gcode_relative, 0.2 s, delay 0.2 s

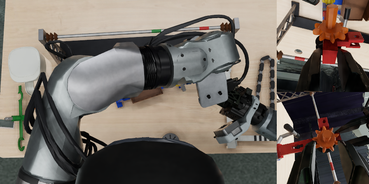R 242 -116 193, 45 88 16, 8 -21 97, 28. L 292 -76 233, 25 8 -96, -32 95 -1, 20. Camera 109 20 821, 18 0 -98, 2 -100 0

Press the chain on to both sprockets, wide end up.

T1 G91 G1 X2.7 Y4.9 Z1.6 A0.0 B0.0 C0.0 S28.0
T2 G91 G1 X0.4 Y0.0 Z0.4 A0.0 B0.0 C0.0 S0.0
